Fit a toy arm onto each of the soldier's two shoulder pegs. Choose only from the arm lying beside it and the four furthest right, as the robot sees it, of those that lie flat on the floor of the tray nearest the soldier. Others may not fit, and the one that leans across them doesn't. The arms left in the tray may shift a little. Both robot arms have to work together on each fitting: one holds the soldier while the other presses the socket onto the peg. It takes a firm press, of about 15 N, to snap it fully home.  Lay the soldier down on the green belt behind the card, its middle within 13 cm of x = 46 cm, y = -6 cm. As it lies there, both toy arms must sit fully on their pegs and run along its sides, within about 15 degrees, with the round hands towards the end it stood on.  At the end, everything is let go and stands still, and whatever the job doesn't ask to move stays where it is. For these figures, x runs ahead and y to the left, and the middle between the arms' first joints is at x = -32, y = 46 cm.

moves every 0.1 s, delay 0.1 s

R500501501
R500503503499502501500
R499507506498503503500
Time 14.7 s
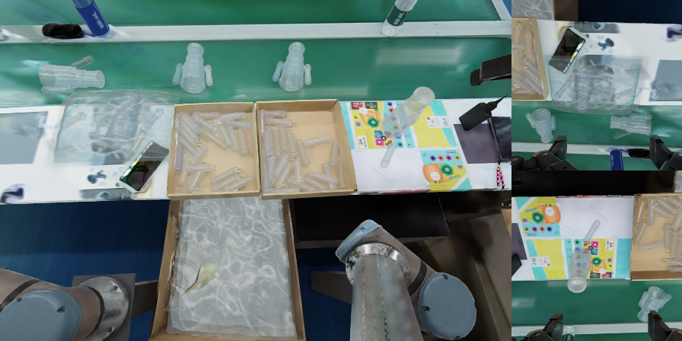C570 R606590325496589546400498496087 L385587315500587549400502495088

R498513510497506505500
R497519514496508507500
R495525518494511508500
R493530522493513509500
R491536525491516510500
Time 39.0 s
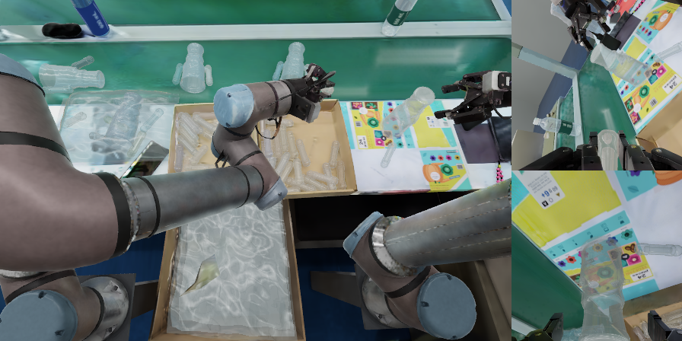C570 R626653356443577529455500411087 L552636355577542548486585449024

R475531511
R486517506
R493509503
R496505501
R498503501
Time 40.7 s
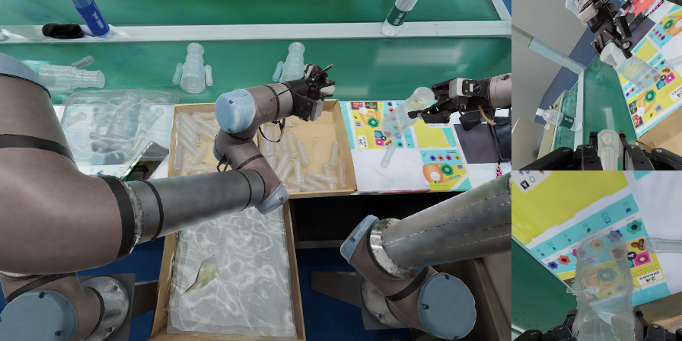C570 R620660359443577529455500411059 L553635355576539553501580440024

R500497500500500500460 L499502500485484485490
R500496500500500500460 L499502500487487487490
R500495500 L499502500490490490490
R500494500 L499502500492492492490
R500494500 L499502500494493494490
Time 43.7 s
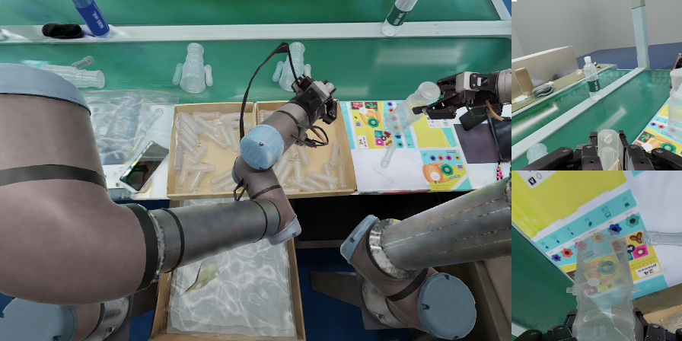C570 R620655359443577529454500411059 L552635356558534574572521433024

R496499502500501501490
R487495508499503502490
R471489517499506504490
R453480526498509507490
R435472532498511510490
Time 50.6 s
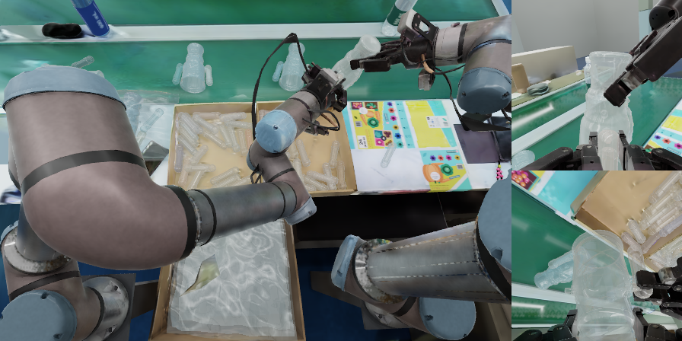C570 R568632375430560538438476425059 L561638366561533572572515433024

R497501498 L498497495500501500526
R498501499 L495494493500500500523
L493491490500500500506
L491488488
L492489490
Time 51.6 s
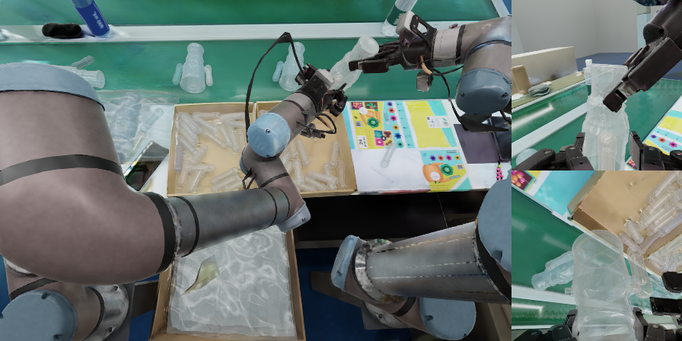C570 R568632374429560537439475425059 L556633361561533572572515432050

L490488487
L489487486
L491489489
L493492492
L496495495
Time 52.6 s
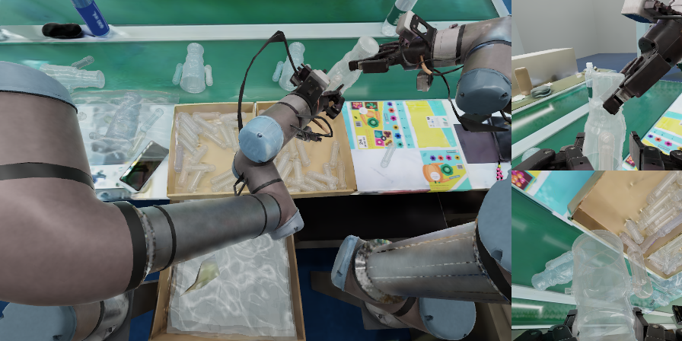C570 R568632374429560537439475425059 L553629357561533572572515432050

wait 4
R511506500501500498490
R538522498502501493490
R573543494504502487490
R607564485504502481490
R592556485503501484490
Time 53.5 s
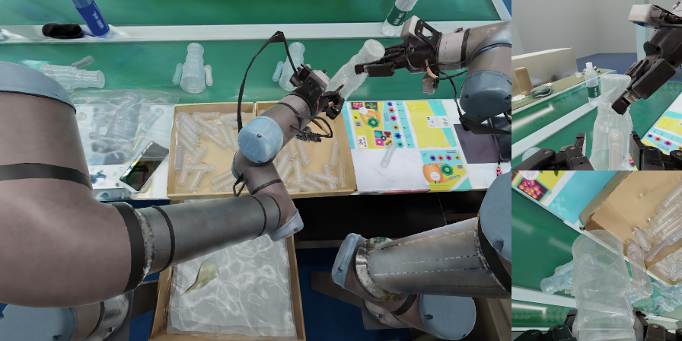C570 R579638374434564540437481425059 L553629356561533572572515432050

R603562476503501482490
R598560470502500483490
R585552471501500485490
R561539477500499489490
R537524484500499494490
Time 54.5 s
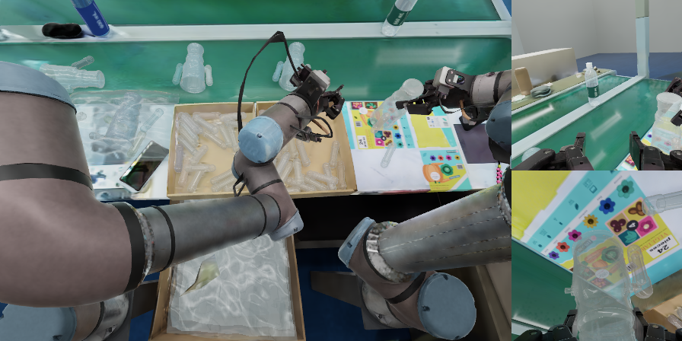C570 R612659365448575542434496425059 L553629356561533572572515432050

hold
hold
R499500500500500500528
R499499500500500500528
R499499500500500500528
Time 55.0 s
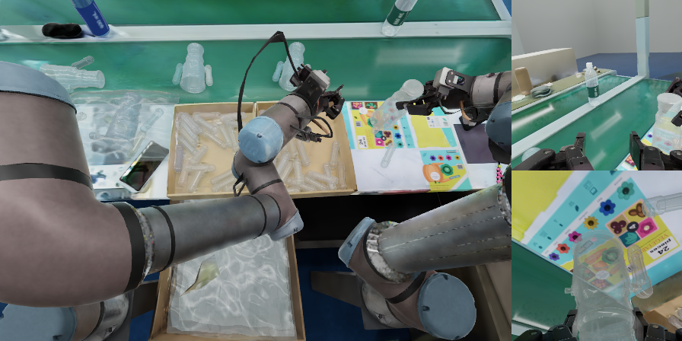C570 R613659365448575542434496425059 L553629356561533572572515432050

R499499500500500500528
R499499500500500500523
R499499500500499500507
hold
hold
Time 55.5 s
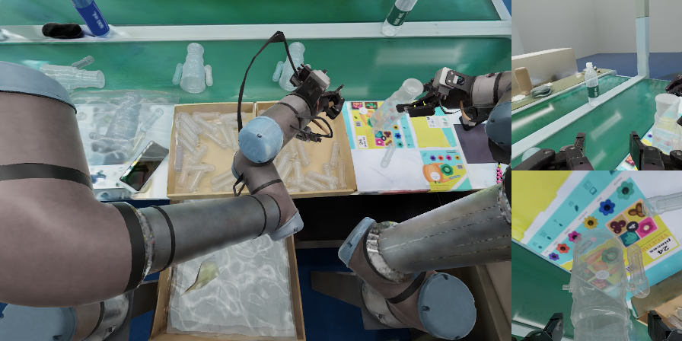C570 R612659364448575541434496425087 L553629356561533572572515432050

hold
hold
hold
hold
hold
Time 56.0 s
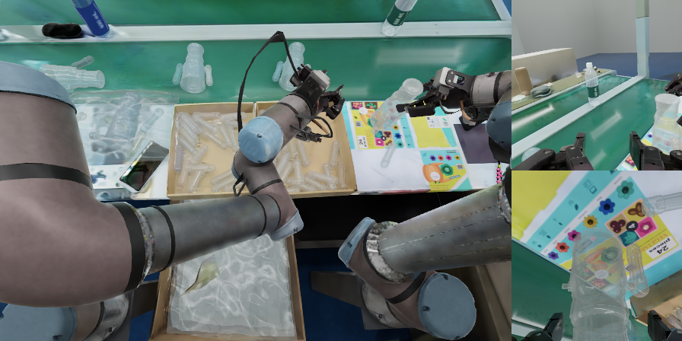C570 R612659365448575541435496424087 L553629356561533572572515432050

R503499496500500499500
R509496486501497496500
R517491471502493492500
R524487454503488488500
R527483440504484486500
R526482430504480485500
R522482427503479485500
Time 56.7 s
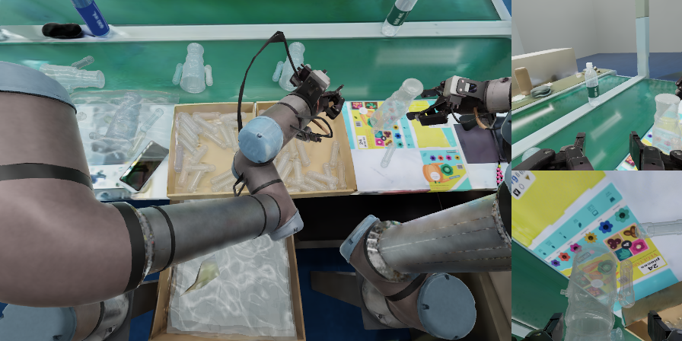C570 R618655353452579538443505418087 L553629356561533572572515432050

R517484431503480487500
R511488445502484490500
R506492462501490494500
R503496477501494497500
R501498488500497498500
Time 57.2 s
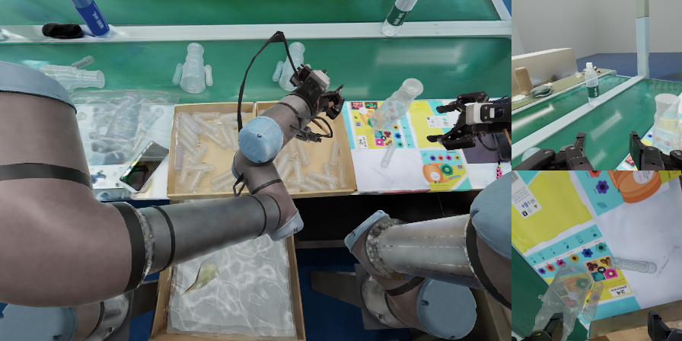C570 R622651336455583532459513410087 L553629356561533572572515432050

R501500494
R500500497
hold
R498503498500498499500
R494511497501491495500
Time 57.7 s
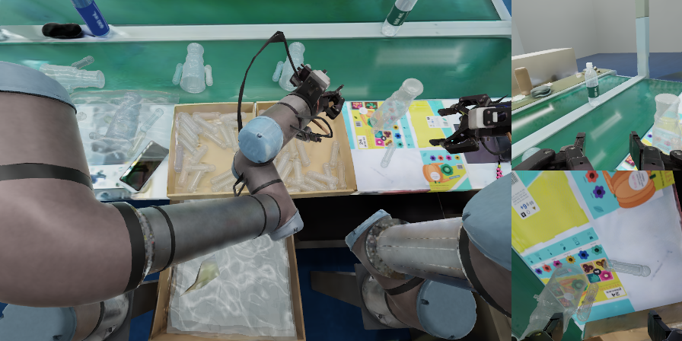C570 R623651335456584531461513409087 L553629356561533572572515432050

R488522495501480489500
R481535492502467482500
R476546489503454476500
R473553486503443471500
R472556484503435469500
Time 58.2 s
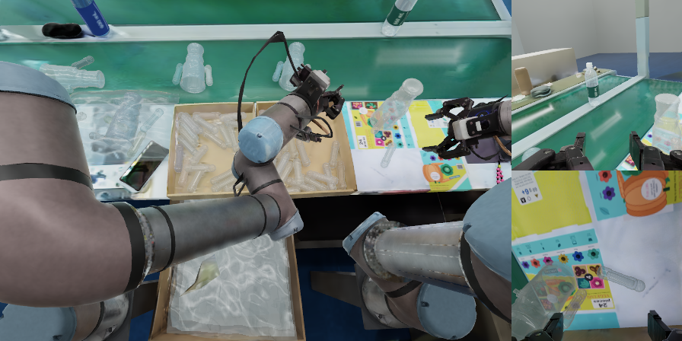C570 R618660332462590521492519402087 L553629356561533572572515432050

R473556484503431468500
R476552484502430468500
R479546485501432470500
R482538487500438473500
R486529490499448477500
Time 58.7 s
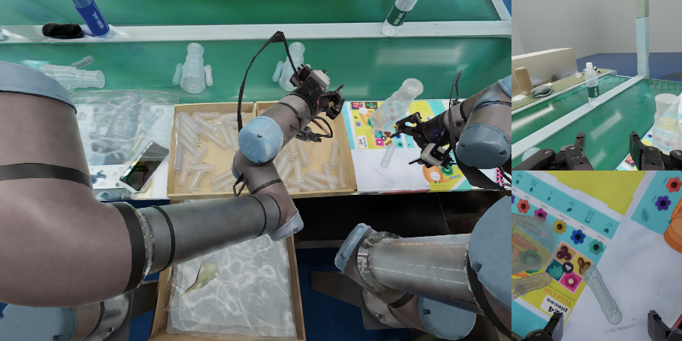C570 R611675327486599504563512423087 L553629356561533572572515432050

R490520493499461483500
R493512496499475489500
R496507498499485494500
R497504499499492497500
R498502500500496499500
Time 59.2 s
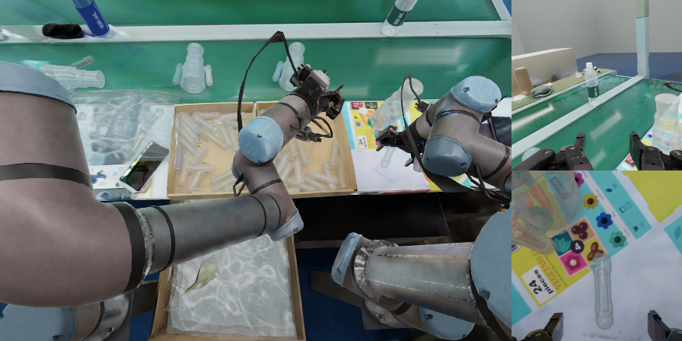C570 R608680325500600500585500448087 L553629356561533572572515432050

R499502500
hold
hold
hold
hold
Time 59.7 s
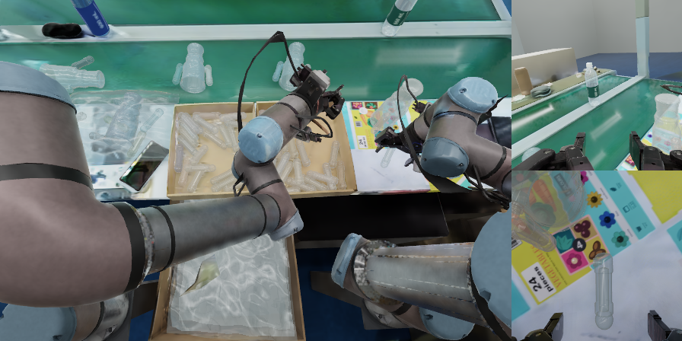C570 R608680325500600500586500449087 L553629356561533572572515432050

hold
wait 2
R500499501500501500460 L501502499503501508500
R501499501499501499460 L502504498506502515500
R501499502499501499460 L502506497508503521500
R502499502 L503505496510504525500
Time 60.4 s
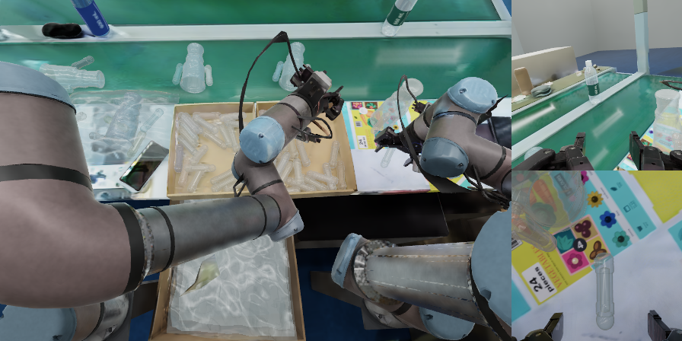C570 R608680326500600500586500449072 L553631356559536573570522432050

R502500502499501500468 L502505495511504527500
R502500502500501500483 L502505495512505528500
R502501502500501500493 L501504494512505529500
R502501501500500500493 L500503494512505529500
R502501501 L500502493511506529500
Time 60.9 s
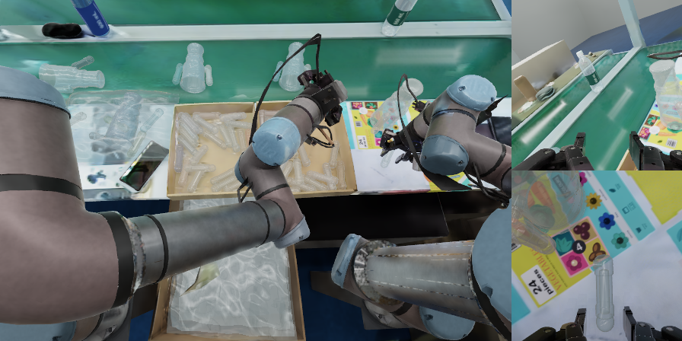C570 R608680326500600499585500448040 L553633355551543574557549433050

R501501501 L499501493511506529500
R501502501 L499501493511507529500
R501503501 L498500493511507529500
R501504500 L498499492510508529500
R501505500 L497498492510508529500
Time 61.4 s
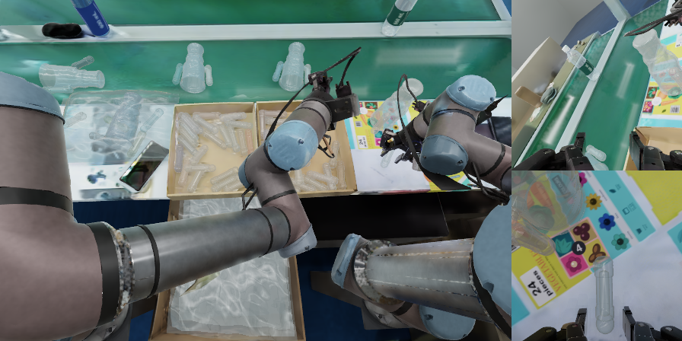C570 R609681327500600500586500448040 L553634352542549577534570437050

R500506499 L497497492510508529500
R500506499 L497497492510508529500
R500507499 L496496492510508529500
R500509499 L496495492510509529500
R500509499 L496494492509509529500
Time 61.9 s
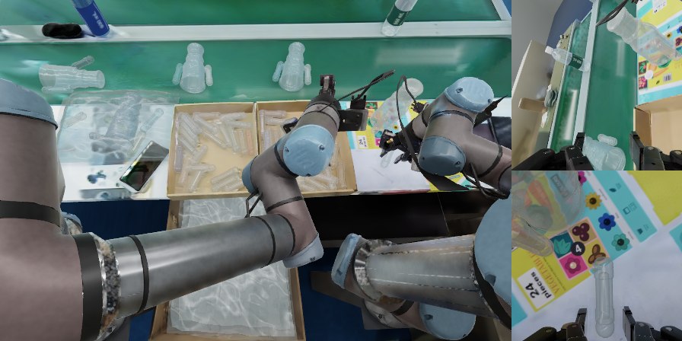C570 R609683327500600500586500448040 L552634350533552579505582443050

R499510499 L496494492508509527500
R499508499 L497494493507507522500
R499507499 L497494494506506520500
R499506499 L497494494506506518500
R499505499 L497494495505505517500
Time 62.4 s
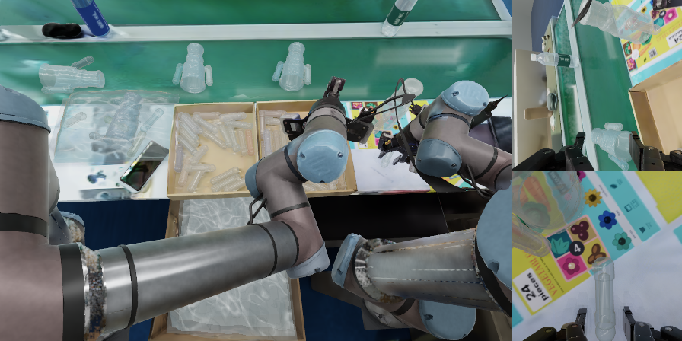C570 R609685327500600500586500448040 L550633348526554580479584450050

R500504499 L498494495504505514500
R500504499 L498494496504504513500
R500503499 L499494496503504512500
R499503499 L499495497503504511500
R499503499 L499495497503504510500
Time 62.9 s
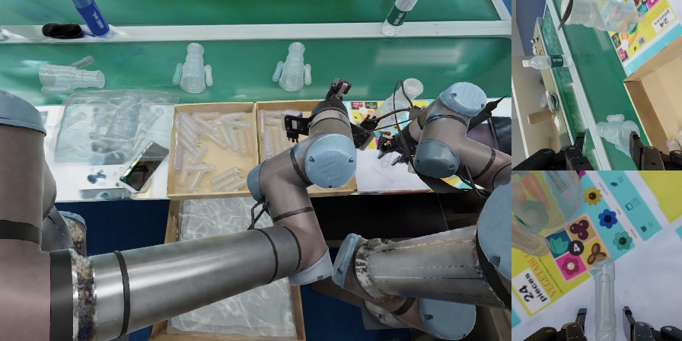C570 R609686327500600500586500448040 L549632347521554581464582455050

R499503499 L499495497503503509500
R499503499 L499495497503503509500
R499503499 L499495497503503508500
R500502499 L499495497503503508500
R500502499 L499495497503503508500
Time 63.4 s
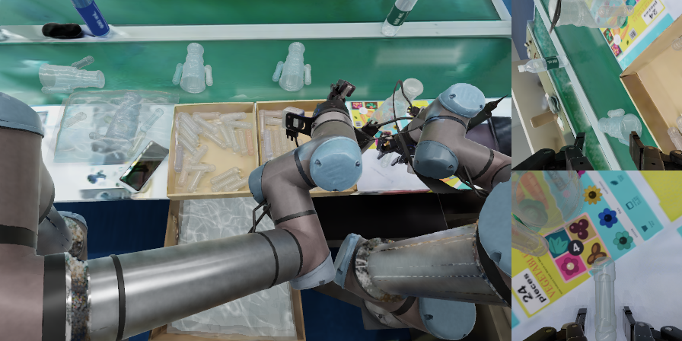C570 R609687327500600500586500448040 L549631346519554582455579458050

R500502499 L499495497502503508500
R500502499 L499495497502503508500
R500503499 L499495497502503508500
R500502499 L499495498502503508500
R500502500 L499495498502502506500
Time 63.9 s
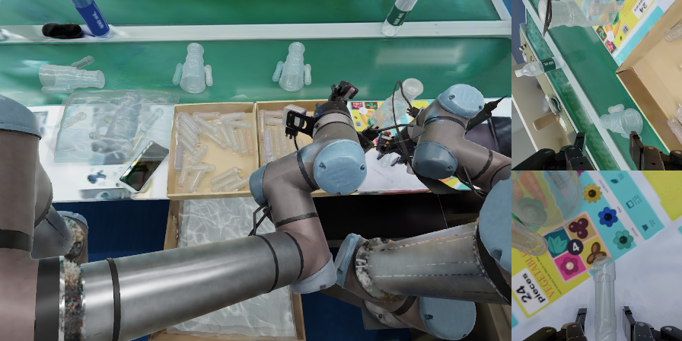C570 R609688326500600500586500448040 L548630345517554583447576462050

L500496499501502504500
L500497499
L501497500
L501497500
L501498500
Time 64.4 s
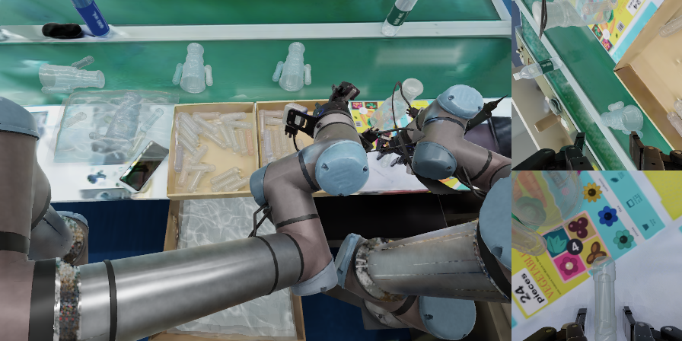C570 R609688326500600500586500448040 L548630345516553583444574463050

hold
hold
hold
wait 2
R500499500500500500460
R500499500500500500460
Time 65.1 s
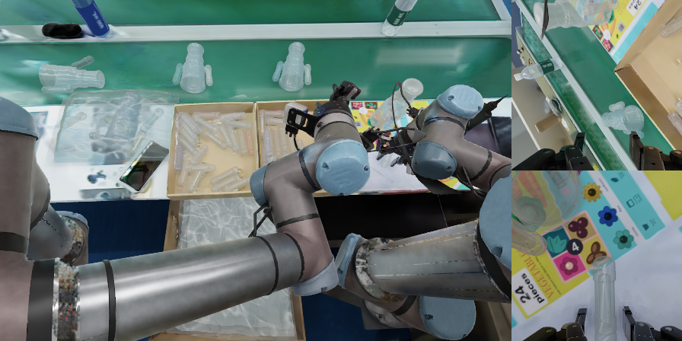C570 R609688326500600500586500448040 L548629345516553583444574463050

R500499500500500500460
hold
R500499500500500500474
R500499500500500500477
R500493500500500500477
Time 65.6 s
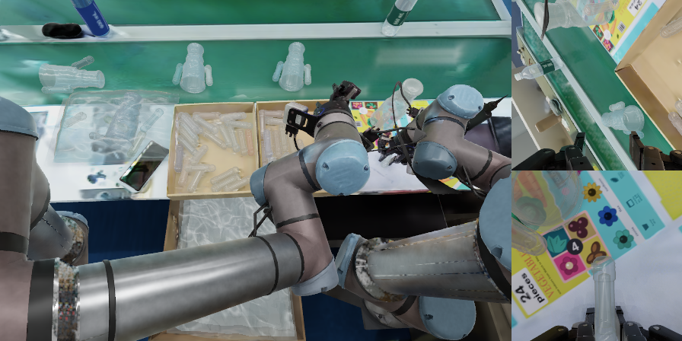C570 R609688326500600499586500448023 L548629345517553583444574463050

R500487500500500500476
R500485500
R500482500
R500480500
R500480500
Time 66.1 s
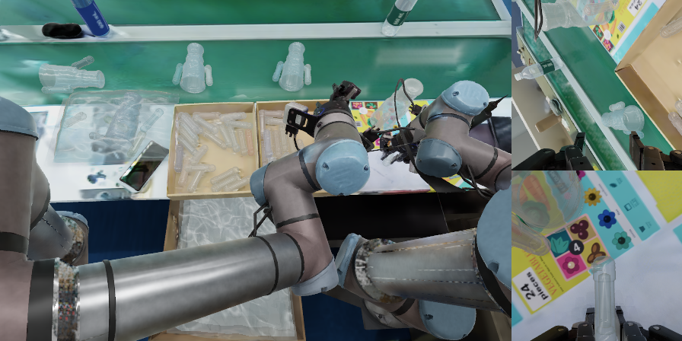C570 R609684326500600499586500448023 L548629345517553583444574463050

R500479500
R500478500
R500479500
R500478500
R499478500
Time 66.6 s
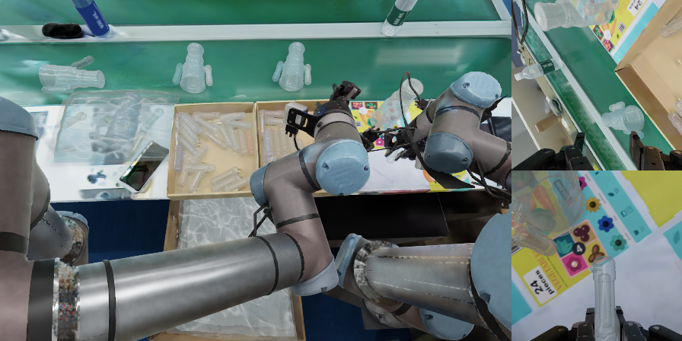C570 R609677326500600499586500448023 L548629345516553583444574463050

R499479500
R499478500
R499478500
R500479500
R500484500
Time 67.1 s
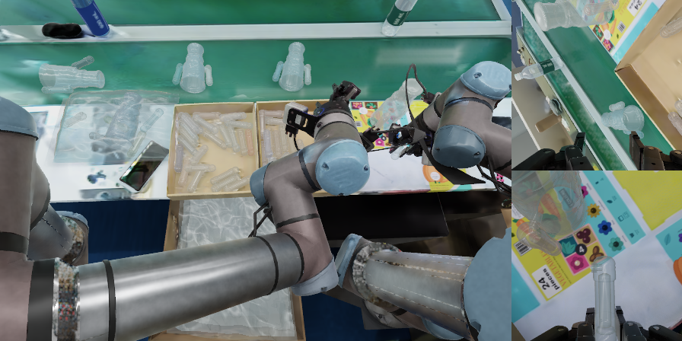C570 R609670326500600499586500448023 L548629345516553583444574463050

R500489500
R500494500
R500497500
hold
hold
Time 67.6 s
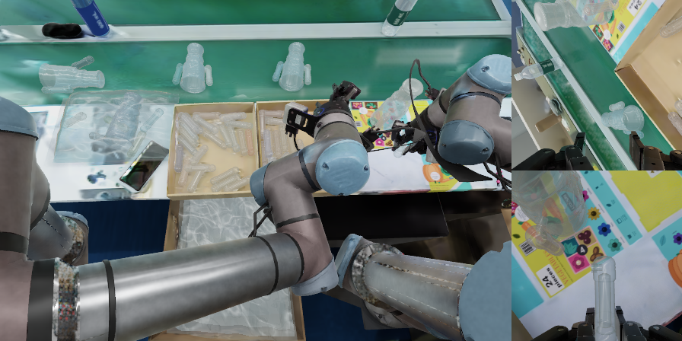C570 R609668326500600499586500448023 L548629345516553583444574463050

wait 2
R499500501500501500490
R496499504500503502490
R490496509499506504490
R483493515498510506490
R476490521496514508490
R468486527495518511490
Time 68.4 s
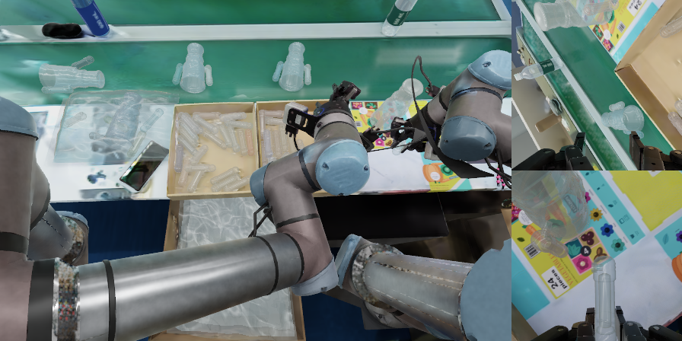C570 R606666329497600499582502443023 L548629345516553583444574463050

R461483531493522512490
R454479535491526514490
R447476537488529515490
R441472538486532515490
R436469538483534515490
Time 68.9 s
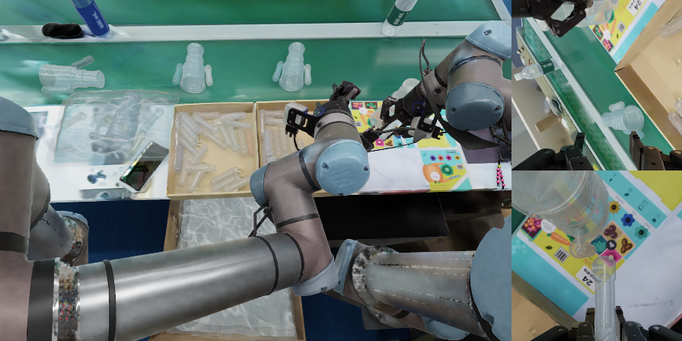C570 R593660339482598493565506424023 L548629345516553583444574463050

R431467537480535514490
R428465536477536514490
R426463534475536512490
R425462531473535511490
R425462528471534509490
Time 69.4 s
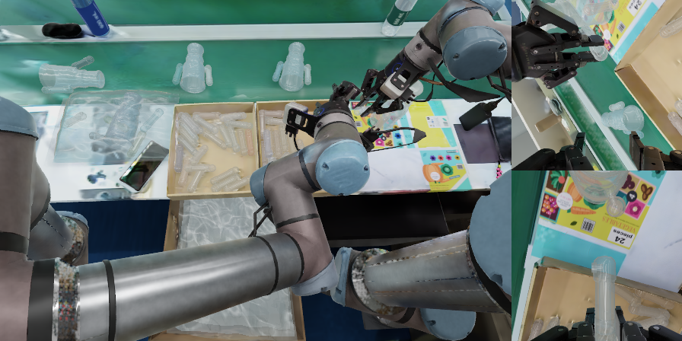C570 R573650350463591482532494405023 L548629345516553583444574463050

R426462525471533507490
R429463521470531506490
R433465518471529504490
R438468515472526503490
R445471512475522502490
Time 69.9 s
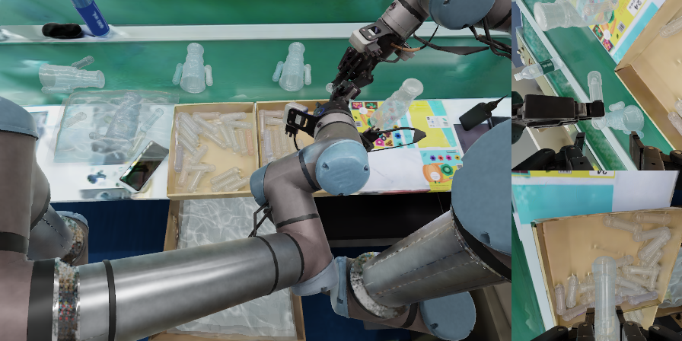C570 R551638357450581470502467406023 L548629345516553583444574463050

R453476510478519501490
R462481508482515500490
R472486505487511500490
R482492503491507500490
R490496502495504500490
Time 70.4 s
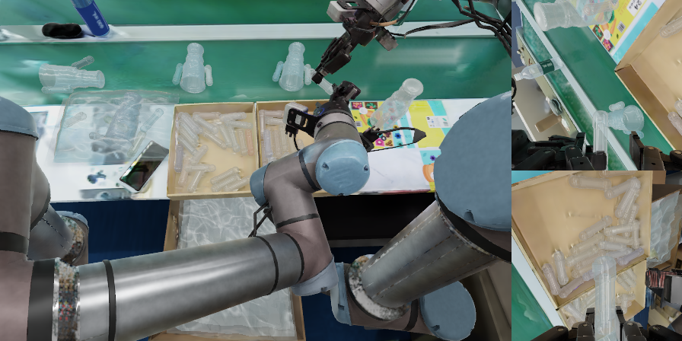C570 R539632360443574464487449415023 L548629345516553583444574463050

R495498501497502500490
R498500501
R499500500
hold
hold
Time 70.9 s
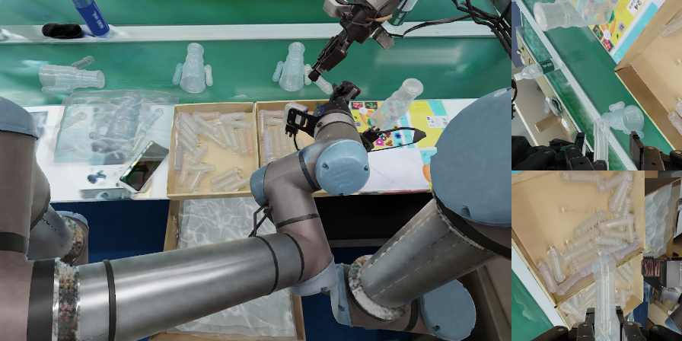C570 R538631360443574464485447417023 L548629345516553583444574463050

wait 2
L503506512500500501500
L508518535498500502500
L510524547498501503500
L509521542498501502500
L506515530
L503509518
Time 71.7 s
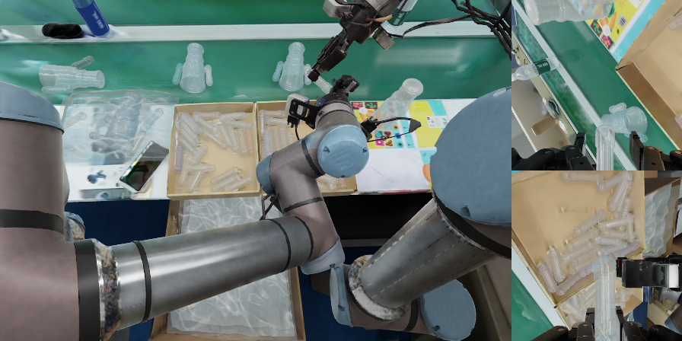C570 R538631360443573463485447417023 L550635354516555582442572462050

L502504509
L501502504
hold
hold
hold
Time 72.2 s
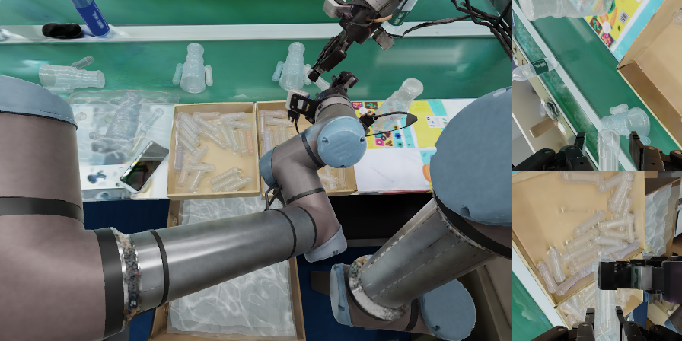C570 R538632360443573463485447417023 L551636357516555582442572462050

hold
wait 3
L499499499500499501460
L499499500500500501460
L499499500500500500460
hold
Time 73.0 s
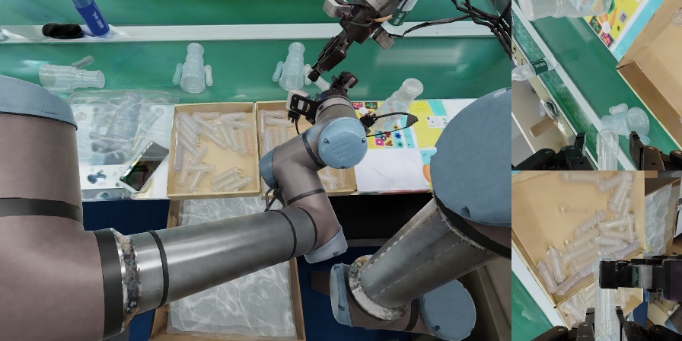C570 R538631360443574463485447417023 L551636356515556582442572462039

L500499501500500500461
L500499501500500500476
L501500501500500500476
R500500500500500500540 L501500501500500500476
R500500500500500500540
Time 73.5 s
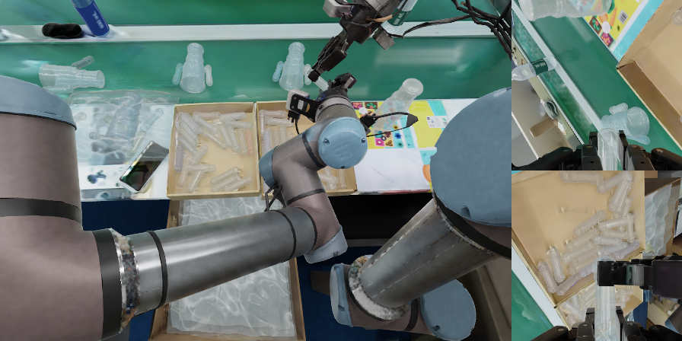C570 R538631360443574464485447417023 L551636356515556582442572462024

R503496502500500500540
R506492504500500500540
R509488506500500500540
R512486508500500500540
R513485509500500500525
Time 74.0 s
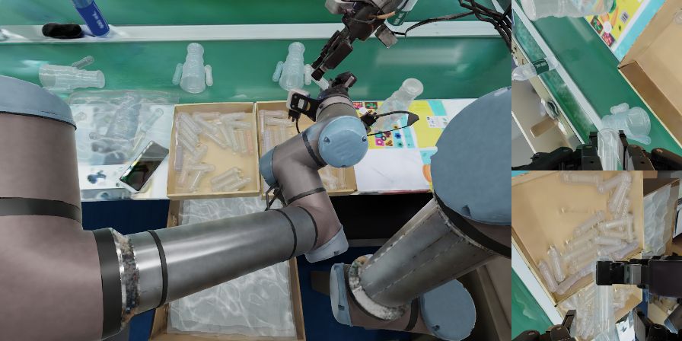C570 R539629361443574464485447416063 L551635356516555582442572462024

R513485509500499500524
R513485509500499500516
R514484509
R511488507
R508492505
